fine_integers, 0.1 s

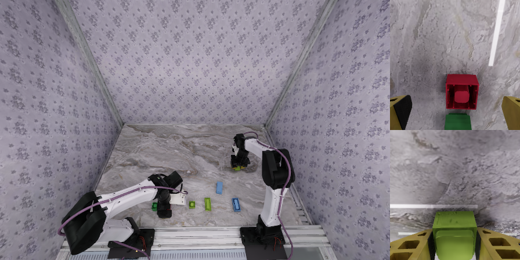R 358 -260 16, -4 0 -100, 3 -100 0, 31. L 134 151 43, 0 -6 -100, -100 -4 0, 81. Camera -119 37 875, 68 -3 -73, -2 -100 3
35801,-26029,1605,31379,486,-613,3093,13378,15085,4335,22365,-21505,672,8112

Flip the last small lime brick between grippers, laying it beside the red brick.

36071,-25860,2952,31546,493,-453,2139,13904,14007,7446,20992,-20553,2488,8178
